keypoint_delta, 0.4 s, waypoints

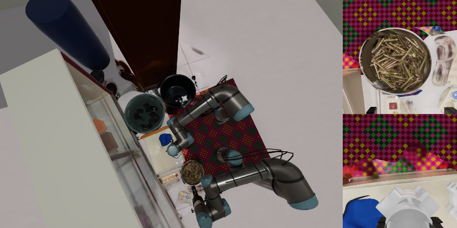R 14 1096 -51, 4 100 3, 30 2 -95, 51. L 176 1043 -397, 2 100 7, 28 6 -96, 76. Camera 1459, -1 98 22, 100 1 0

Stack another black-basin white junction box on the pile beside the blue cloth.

R500514494512500461488499537 L501500502499500493497501502
